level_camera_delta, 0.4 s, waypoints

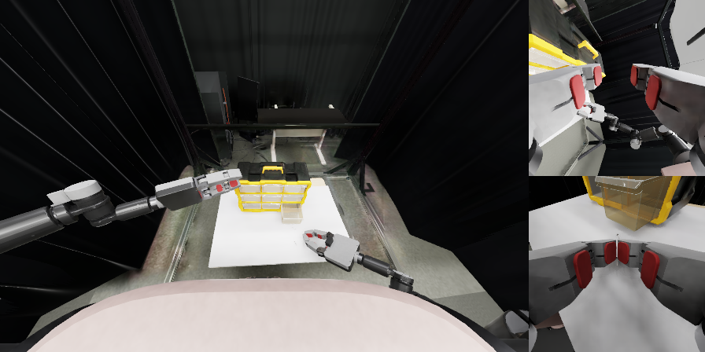R 234 863 307, -66 52 55, 68 10 73, 9. L -101 448 380, 89 8 44, 21 -95 -24, 61. Base. Camera 890, 0 75 66, 100 0 0

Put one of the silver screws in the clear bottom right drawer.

R504501500500499500501 L500500500500500500499 B500500500
